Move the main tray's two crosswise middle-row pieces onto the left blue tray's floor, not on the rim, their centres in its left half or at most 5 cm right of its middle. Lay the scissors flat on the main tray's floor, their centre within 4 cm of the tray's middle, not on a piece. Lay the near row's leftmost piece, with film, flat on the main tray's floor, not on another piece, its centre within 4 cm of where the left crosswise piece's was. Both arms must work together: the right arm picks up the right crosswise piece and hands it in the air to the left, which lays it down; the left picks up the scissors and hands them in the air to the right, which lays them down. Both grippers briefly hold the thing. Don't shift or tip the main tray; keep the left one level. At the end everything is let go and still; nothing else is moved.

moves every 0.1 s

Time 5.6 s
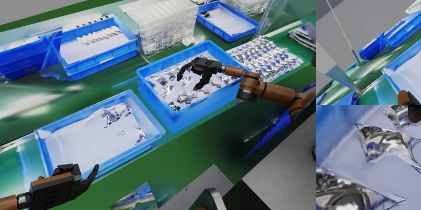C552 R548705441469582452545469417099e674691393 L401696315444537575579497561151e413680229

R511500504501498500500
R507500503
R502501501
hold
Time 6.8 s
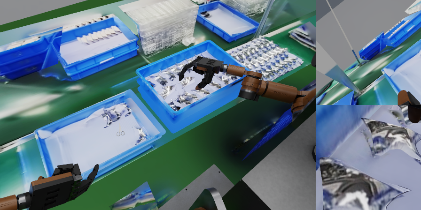C552 R551705441470583452547469417099e678690395 L401696315444537575579497561151e413680229

hold
R501500500
R503500500
R504500500
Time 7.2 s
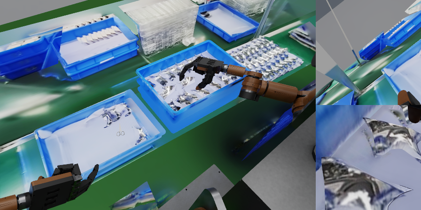C552 R551705441470583452547469417099e679690396 L401696315444537575579497561151e413680229

R503500501
R502496501
R501491500
R501485502500501499500
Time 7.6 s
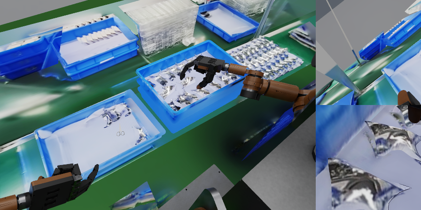C552 R552702442470583452546469417099e680689398 L401696315444537575579497561151e413680229

R502480504500501498500
R504486505502506490496
R505495507503512482500
R505496506503513479495
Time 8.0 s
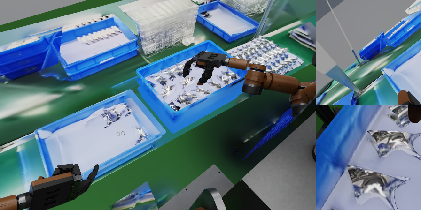C552 R555699445481588457527463411092e675685409 L401696315444537575579497561151e413680229

R505495507504514478500e452489531
R503494507504514479495
R503494507504514479500
R502494506503513480500
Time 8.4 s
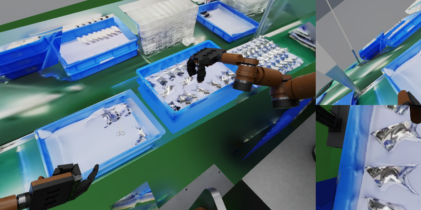C552 R558698448504593464494464407083e652680418 L401696315444537575579497561151e413680229

R501494506503512482500
R500495505502509487495
R499497503501506492495
R499499501501503496500
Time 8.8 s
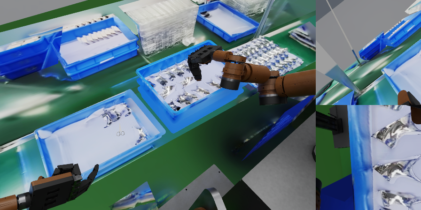C552 R559697450516592464477469408078e636674419 L401696315444537575579497561151e413680229

hold
hold
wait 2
R499506501502500501500
R498512503504500502500
